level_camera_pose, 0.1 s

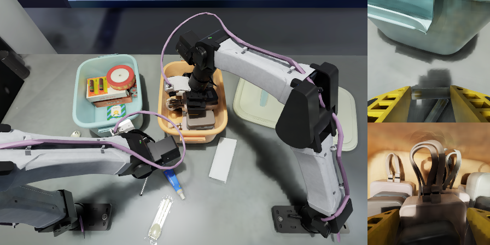R 18 514 378, -25 97 4, -13 -8 99, 82. L -169 558 223, -36 71 60, 85 -2 53, 48. Camera 608, 0 87 49, 100 0 0
R505629344475597504487492599082 L458639306464571560585498553048

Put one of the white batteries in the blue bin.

R505629344475597504487492599083 L458639306463570561585499553005
